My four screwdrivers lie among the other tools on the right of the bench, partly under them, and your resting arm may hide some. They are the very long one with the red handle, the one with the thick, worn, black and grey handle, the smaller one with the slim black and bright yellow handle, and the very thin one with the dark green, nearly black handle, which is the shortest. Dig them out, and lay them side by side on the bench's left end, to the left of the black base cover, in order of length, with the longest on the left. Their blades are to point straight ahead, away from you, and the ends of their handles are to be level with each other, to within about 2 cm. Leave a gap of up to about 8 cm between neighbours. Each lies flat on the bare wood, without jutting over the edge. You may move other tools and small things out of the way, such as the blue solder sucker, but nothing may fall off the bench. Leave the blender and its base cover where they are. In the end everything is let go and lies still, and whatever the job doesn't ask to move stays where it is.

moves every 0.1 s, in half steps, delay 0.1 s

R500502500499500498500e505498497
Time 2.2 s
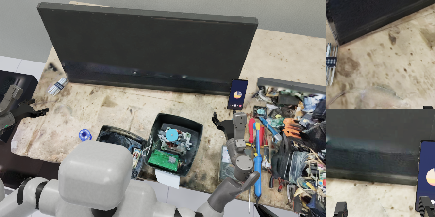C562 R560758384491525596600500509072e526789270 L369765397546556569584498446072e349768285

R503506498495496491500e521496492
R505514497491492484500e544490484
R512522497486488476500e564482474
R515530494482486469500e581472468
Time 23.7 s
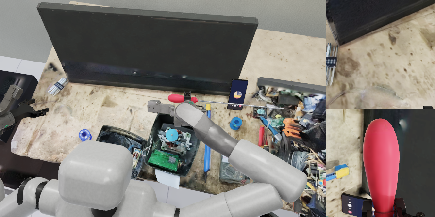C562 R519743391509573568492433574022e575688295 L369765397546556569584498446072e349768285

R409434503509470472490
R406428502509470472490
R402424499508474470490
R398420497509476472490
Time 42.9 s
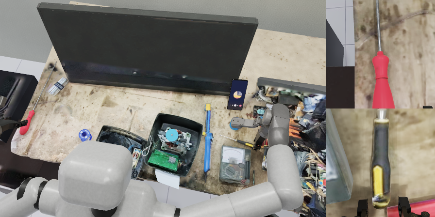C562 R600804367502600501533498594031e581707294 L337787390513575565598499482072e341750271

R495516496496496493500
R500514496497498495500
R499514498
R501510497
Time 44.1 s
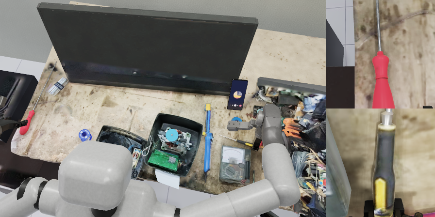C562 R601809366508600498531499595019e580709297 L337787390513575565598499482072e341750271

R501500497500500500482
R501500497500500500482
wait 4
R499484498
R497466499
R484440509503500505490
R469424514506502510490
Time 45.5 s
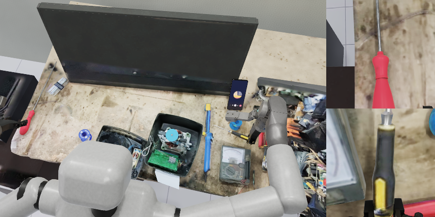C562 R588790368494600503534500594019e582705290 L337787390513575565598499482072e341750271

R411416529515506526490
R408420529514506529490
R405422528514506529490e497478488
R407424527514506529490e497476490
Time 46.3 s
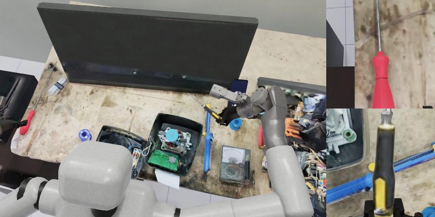C562 R550760379457587522543499590019e582700284 L337787390513575565598499482072e341750271

R402428523512504528490
R404428522512504528490
R403432520509504527490e496486505
R402434518509504527490e495486508
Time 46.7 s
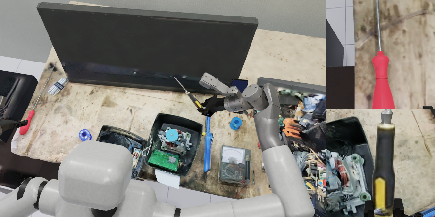C562 R531745383441574531547501588019e582700284 L337787390513575565598499482072e341750271

R402434518508502525490
R401432517509502527490
R398434516506502526490
R399436513505500525490
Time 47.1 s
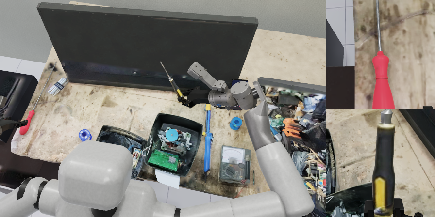C562 R511731387428559537549506587019e581698286 L337787390513575565598499482072e341750271

R399436513505500525490
R398436511506500526490
R397436507504498526490
R396436505503496524490
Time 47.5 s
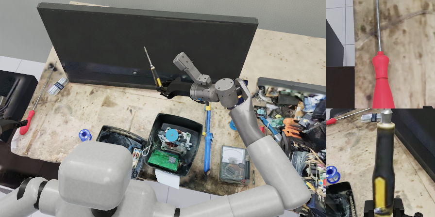C562 R488717390418541540548513586019e579696293 L337787390513575565598499482072e341750271

R396436505499494522490
R396436501496492521490
R398434493492488518490
R402434483489482516490
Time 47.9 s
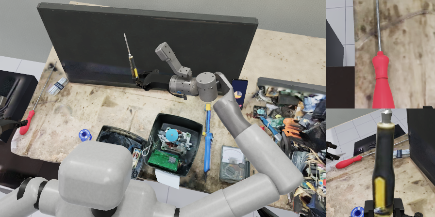C562 R471705391412530535542522588019e575693301 L337787390513575565598499482072e341750271

R440460489492488507490
R480486498
R499496503
R500494500
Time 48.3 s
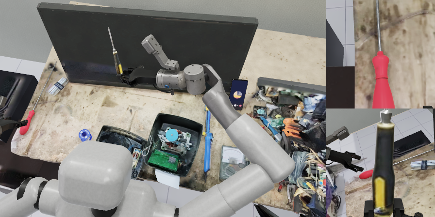C562 R461699389408528528536527589019e570690307 L337787390513575565598499482072e341750271

R500496500
R498496501
R498494501
R497494499
R499496498
R499496498
R497496499
R497496499
R499496498
R499496498
R497496499
R497496499
R499496498
R499496498
R497496499
R497496499
R499496498
R499496498
R497496499
R497496499
R499496498
R499496498 L508500502502500499500e503506501
R497496499 L528498512507502491500e508518502
R497496499 L558496524512506481500e516532507
R499496498 L590490538517508474500e523548515
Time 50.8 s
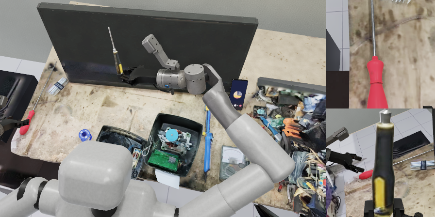C562 R461699389408528528536528589019e570690307 L341787392516573567598496481072e342753272

R499496498 L620480550524510465500e532562523
R497496499 L647460560529514458500e540572532
R497496499 L670436565532518451500e548578546
R499496498 L690404567537524448500e555580563
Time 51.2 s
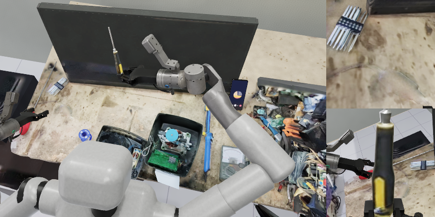C562 R461699389408528528536528589019e570690307 L366782402538553575592475471072e349765277

R499496498 L705374561540528446500e562578575
R497496499 L710342546543530442500e570572587
R497496499 L707314525543534442500e573560596
R499496498 L697296500542538445500e575546604
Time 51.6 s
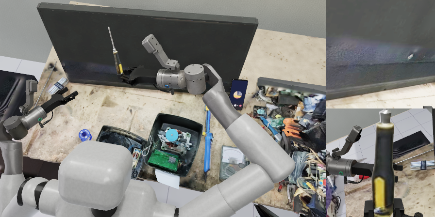C562 R461699389408528528536528589019e570690307 L406756413566511574570454445072e361779291

R499496498 L681288472541538451500e574532607
R497496499 L661292447539538456500e571518602
R497496499 L638306426536538463500e567506595
R499496498 L612330418530536468500e560498586
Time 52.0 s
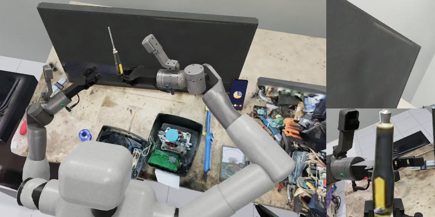C562 R461699389408528528536528589019e570690307 L440715406580469552535455418072e375785311

R499496498 L583362421524530474500e548492569
R497496499 L558400433519522482500e537490550
R497496499 L535440456513514490500e523494531
R499496498 L515474482505506497500e509496516
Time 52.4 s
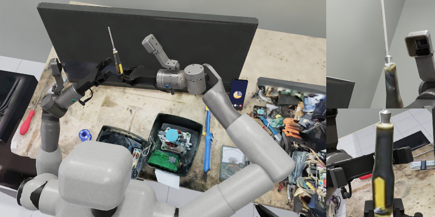C562 R461699389408528528536528589019e570690307 L455691392581449530512464407072e384784323

R499496498 L502494496
R497496499
R497496499
R499496498
R499496498
R497496499
R497496499
R499496498
R499496498
R497496499
R497496499
R499496498
R499496498
R497496499
R497496499
R499496498
R499496498
R497496499
R497496499
R499496498
R499496498
R497496499
R497496499
R499496498
R499496498
R497496499 L505496501497500499467
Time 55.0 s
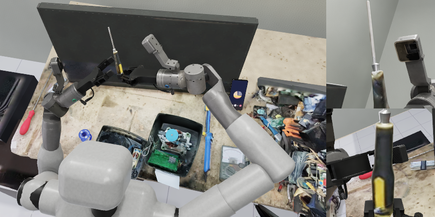C562 R461699389408528528536528589019e570690307 L456689391581448528511465407072e385784325

R497496499 L510494506497500499467
R499496498 L513490506498502501477
R499496498 L513492506498502501494
R497496499 L510492506
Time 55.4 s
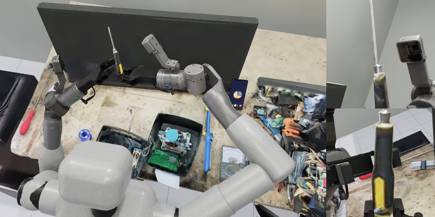C562 R461699389408528528536528589019e570690307 L458688392581449529510464407041e386783326

R497496499 L510494506497500499500
R499496498 L509494507
R499496498 L509494504
R497496499 L509494504
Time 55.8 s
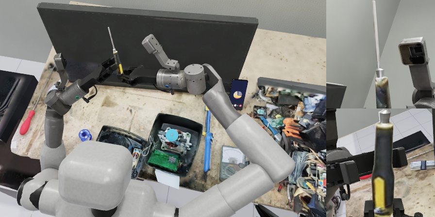C562 R461699389408528528536528589019e570690307 L460687393581449529510463408040e388783328

R497496499 L509494504497500499500
R499496498 L508494505
R499496498 L509494504
R497496499 L508494505498500501500
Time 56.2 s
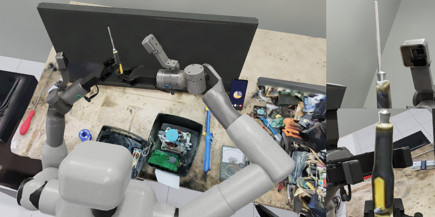C562 R461699389408528528536528589019e570690307 L461686394581450530510461408040e389782329

R497496499 L509494507
R499496498 L508492505
R499496498 L509494504497500499500
R497496499 L506496503497500499460
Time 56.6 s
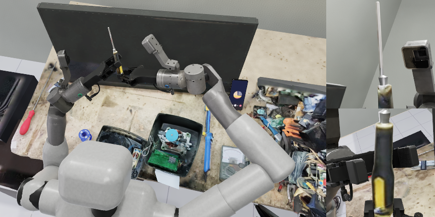C562 R461699389408528528536528589019e570690307 L462685395581450530510460409040e390782331

R497496499 L503498501500500500460
R499496498 L502498499500500500473
R499496498 L501498502500500500484
R497496499 L501498502500500500484
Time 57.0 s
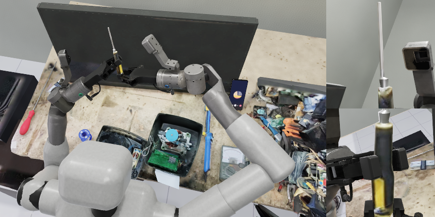C562 R461699389408528528536527589019e570690307 L463685395581450530509460409018e390782331

R497496499 L501498502500500500484
R499496498
R499496498
R497496499
R496496498
R496496498
R496496498
R496496498
R496496498
R496496498
R499498498
R499498498
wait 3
R499498498500500500526
R499498498500500500526
R499500498500500500522
R502502503500500500506
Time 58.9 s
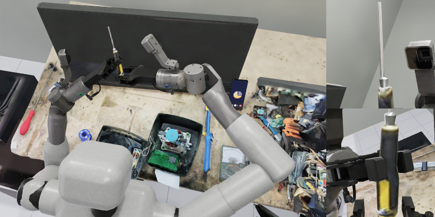C562 R460698389408527528535527589043e570690307 L463685395581450531510460409018e390782332

R502502503
R503504505
R505504504
R505504504
R503504505
R538476501
R574448496
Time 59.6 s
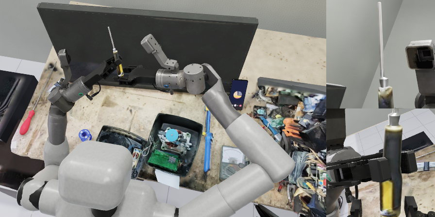C562 R461697387408528526534528590044e571690306 L463685395581450531510460409018e390782332

R560454504
R523484507
R505504504
R505506504
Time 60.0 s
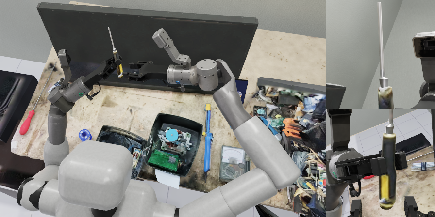C562 R469691387408527528535527590044e572689303 L463685395581450530509460409018e390782331

R506504506
R505504504
R505504504
R506504506
R506504506
R506504506
R505504504
R505504504
R503504505
R503504505
R505504504
R505504504
R505504504
R503504505
R503504505
R502502503
R502502503
R504502502
R504502502
R501504502
R501504502
R502502503 L496508505498498501490e495502496
R504502502 L486530520493494504490e485504486
R504502502 L470562541485488511490e471510471
L454594560477482516490e457512458
L436624568472478519490e445512442
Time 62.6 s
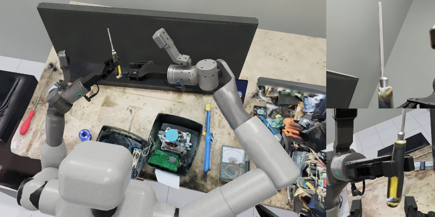C562 R469691387408527528535527590044e572689303 L460693400582457538516455412018e386783327

L420652570466474525490e432508428
L403676564462470529490e424500417
L386688551460468535490e417490410
L373698533458470539490e413476407
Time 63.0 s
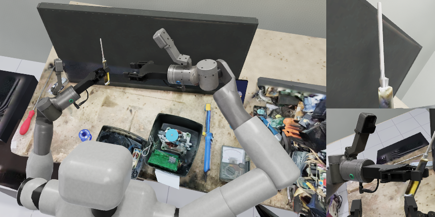C562 R469691388408527528535527589044e572689302 L443724413578483560540441430018e373783314

L362696514456472544490e411462408
L354690496457472549490e412446413
L350674477459476549490e415432418
L353658459460480551490e418420428
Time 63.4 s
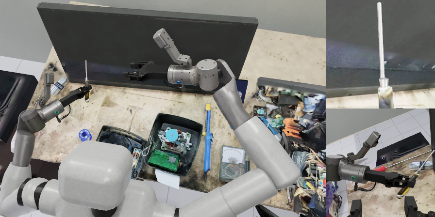C562 R469691388408527528535527589044e572689302 L416761414564525573570442458018e356775297

L357638450461484553490e426412441
L368616445465488551490e433406458
L381594444468492549490e443406471
L396578445469498546490e452408486
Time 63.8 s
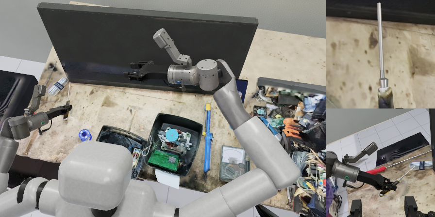C562 R469691388408527528535527589044e572689302 L389787405541562567591463479018e342758286

L412562449471502542490e461414500
L425548456477502539490e469422507
L443538462481504534490e477432511
L458530469483506526490e482444517
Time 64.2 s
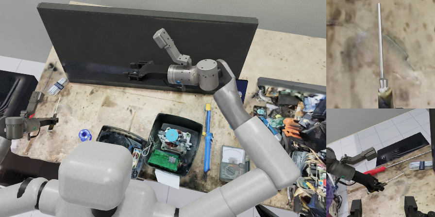C562 R469691388408527528535527589044e572689302 L372799395520582554598487483018e334742286

L471522475484506521490e488458519
L479516484489504516490e491470517
L489508493494504510490e496482509
L494502497e499492503
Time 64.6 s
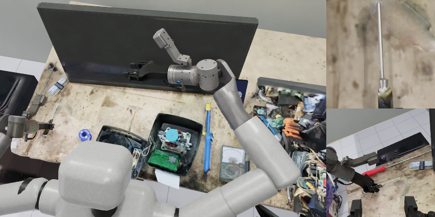C562 R469691388408527528535527589044e572689302 L367803391511589545598498480018e332734289

hold
hold
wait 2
L501512502
L501524502
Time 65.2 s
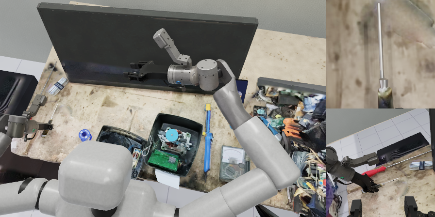C562 R469691388408527528535527589044e572689302 L366804391510589545598499480018e331733289

L499532498
L499524498
L499518498
L500514500e497484506
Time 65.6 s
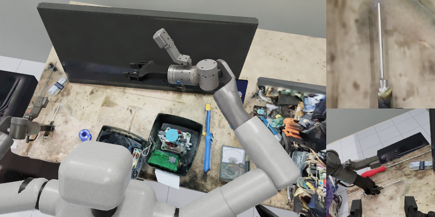C562 R469691388408527528535527589044e572689302 L367808391510589545598499479018e331732290

L499510498500498500514e498486504
L499504498500500500514
L497502499500500500511
L496504498
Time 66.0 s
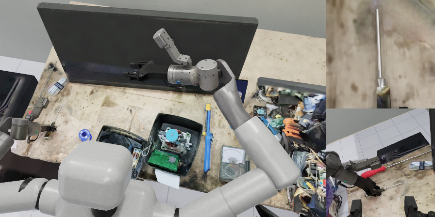C562 R469691388408527528535527589044e572689302 L367809391510589545598499479027e331731291

L496504498
L496504498
L496504498
L496504498
L496504498
L496486498
L496470498
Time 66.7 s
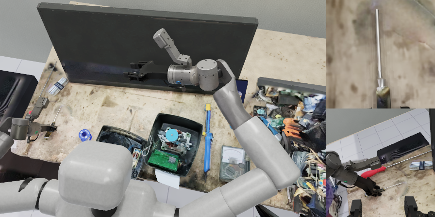C562 R469691388408527528535527589044e572689302 L367809391510589545598499479029e331731291

L499444503504498500500
L501426506509500499500
L502410508515500498540
L500402507519500496540e505498465
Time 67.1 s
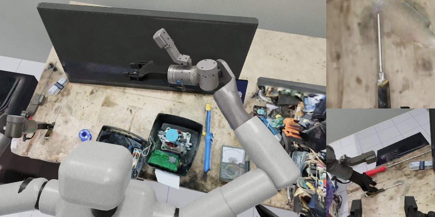C562 R469691388408527528535527589044e572689302 L367798390511588547598499479035e332733287

L500436507512500497532e501490478
L498480501503500501513
hold
hold
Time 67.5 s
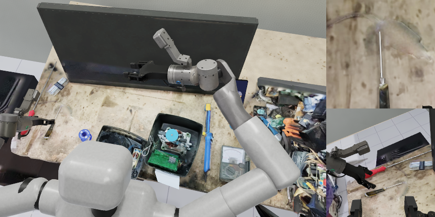C562 R469691388408527528535527589044e573690302 L366789391512585552598499480072e332732284

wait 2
R508506502498502501500e505506497
R533526513496508500500e515520489
R570556524492516498500e526538478
R606586530486524496500e538556462
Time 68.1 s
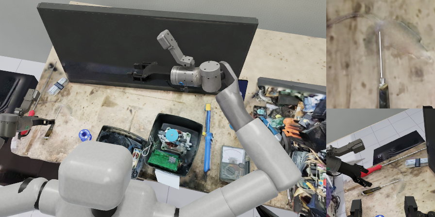C562 R474695390409528531539529587044e574692300 L367788391512585552598499480072e332732284

R637616528480532493500e542570445
R662644519474538492500e543576426
R683670499471544489500e536576407
R700692473465548484500e528570390
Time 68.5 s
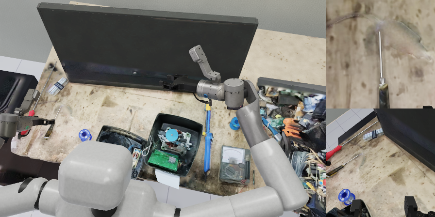C562 R503721395421540547561537570044e582705288 L367788391512585552598499480072e332732284

R709704437460548479500e516560377
R709702402458548476500e502542369
R707694367455548471500e488522365
R694674337453546467500e475502371
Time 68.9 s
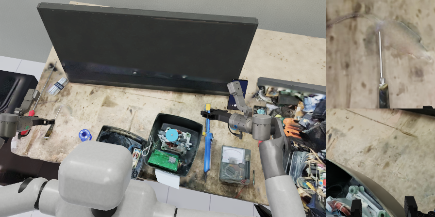C562 R546761380449566555586538534044e584715264 L367788391512585552598499480072e332732284

R678646317453542467500e467486380
R655614307456536468500e462472395
R630582315459532470500e458466413
R600552339464526475500e463464433
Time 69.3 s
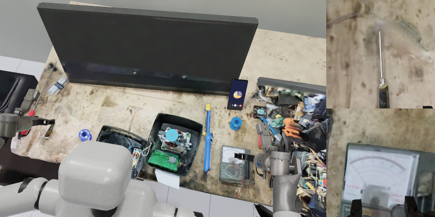C562 R582789344482590540598521497044e578713242 L367788391512585552598499480072e332732284

R571528377473516481500e471470454
R540512426484508489500e482480473
R513504471495504496500e491492489
hold
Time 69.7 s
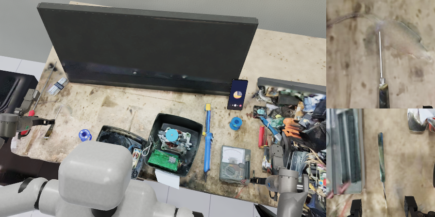C562 R595795322497597525598507484044e573708233 L367788391512585552598499480072e332732284

hold
R498498504
R498498504
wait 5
R500504504500500500476
R500510504500498500476
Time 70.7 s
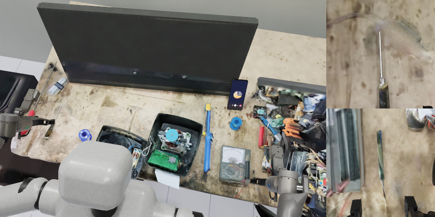C562 R595795322497597526598507484037e573708233 L367788391512585552598499480072e332732284

R500514504500498500484
R504514502e506484515
R503514501e507480517
R503516498
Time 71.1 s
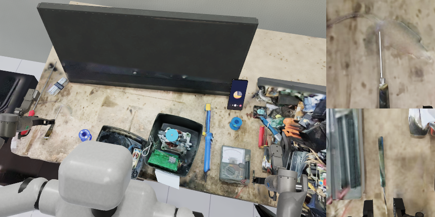C562 R595797324497596526599507485021e573707235 L367788391512585552598499480072e332732284

R502516499
R501514502
R501516502498498501500
R501516502e506490515
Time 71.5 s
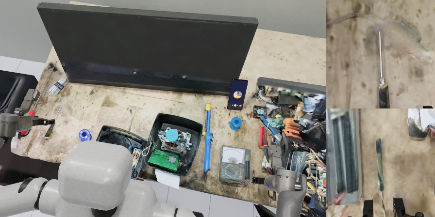C562 R595799324497596526599507485021e574706236 L367788391512585552598499480072e332732284

R500518500e506488515
R502516499
R500514500
R501514502
